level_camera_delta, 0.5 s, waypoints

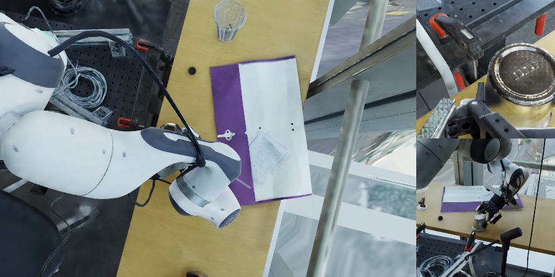R -121 829 51, -52 58 63, 78 1 63, 67. Camera 867, 0 100 4, 100 0 0

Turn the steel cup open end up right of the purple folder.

R509465510456508477483
